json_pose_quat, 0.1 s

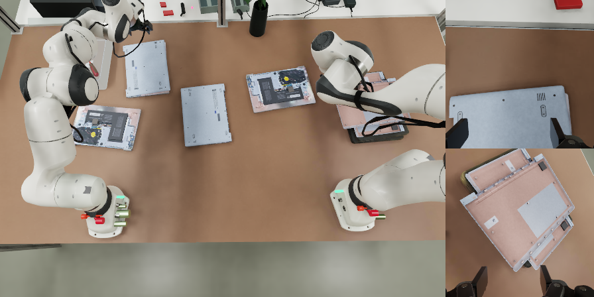R 376 -472 271, -1 -56 -83, -49 -72 49, 62. L 820 418 133, 33 0 -95, 5 -100 1, 89. Camera -151 20 1221, 31 0 -95, -3 -100 -1
{"right": {"position": [0.376, -0.472, 0.271], "rotation": [0.282, 0.926, -0.242, 0.069], "gripper": 0.062}, "left": {"position": [0.820, 0.418, 0.133], "rotation": [0.003, 0.986, 0.024, 0.165], "gripper": 0.089}}

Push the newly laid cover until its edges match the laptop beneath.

{"left": {"position": [0.870, 0.413, 0.095], "rotation": [-0.011, 0.978, 0.035, 0.207], "gripper": 0.088}}
